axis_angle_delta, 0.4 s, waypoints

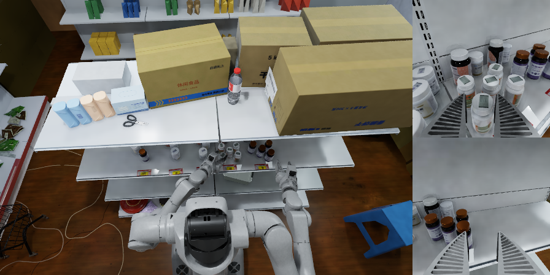R 389 -455 161, 86 -22 -46, -25 -97 0, 54. L 503 -114 87, 71 -50 -49, -57 -82 0, 53. Camera -159 4 1304, 55 -2 -84, -5 -100 -1

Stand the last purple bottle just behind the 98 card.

right position: 0.0 0.0 0.0; gripper: 5.5
left position: -3.3 4.9 1.2; rotation: 0.00 0.01 1.00 2.9; gripper: 5.4
